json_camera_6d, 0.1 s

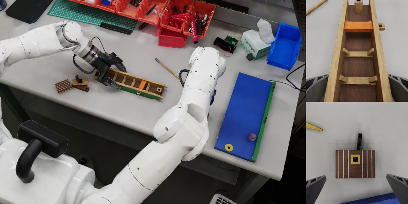R 193 38 1269, 5 54 84, 57 -71 42, 81. L -133 -93 1400, 66 57 48, -34 81 -48, 66. Camera 1181, 0 -51 -86
{"right": {"position": [0.193, 0.038, 1.269], "rotation": [-0.820, -0.457, 0.343, 0.570, -0.707, 0.419], "gripper": 0.081}, "left": {"position": [-0.133, -0.093, 1.400], "rotation": [0.664, -0.154, -0.731, -0.343, 0.807, -0.481], "gripper": 0.066}}

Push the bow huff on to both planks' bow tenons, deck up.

{"right": {"position": [0.194, 0.043, 1.271], "rotation": [-0.805, -0.476, 0.353, 0.591, -0.694, 0.411], "gripper": 0.081}, "left": {"position": [-0.133, -0.093, 1.400], "rotation": [0.664, -0.153, -0.732, -0.343, 0.807, -0.481], "gripper": 0.025}}
